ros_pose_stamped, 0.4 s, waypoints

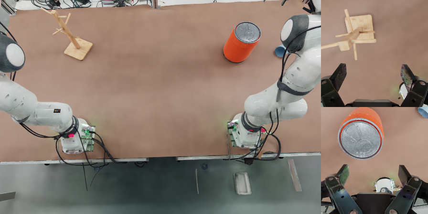R 561 -623 397, -26 7 -96, -33 -94 2, 84. L 568 525 441, -2 -2 -100, -53 -85 3, 84. Camera -248 -16 1137, 32 1 -95, -3 -100 -2
right_pose: {position: {x: 0.5606, y: -0.6233, z: 0.3968}, orientation: {x: -0.977, y: 0.166, z: 0.135, w: 0.014}}
right_gripper: {position: 0.0836}
left_pose: {position: {x: 0.5682, y: 0.5251, z: 0.4411}, orientation: {x: 0.961, y: -0.277, z: -0.006, w: 0.011}}
left_gripper: {position: 0.0836}

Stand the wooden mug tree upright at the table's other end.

right_pose: {position: {x: 0.5896, y: -0.6562, z: 0.3425}, orientation: {x: -0.943, y: 0.269, z: 0.189, w: 0.054}}
left_pose: {position: {x: 0.5865, y: 0.5437, z: 0.4361}, orientation: {x: 0.891, y: -0.453, z: -0.004, w: 0.009}}
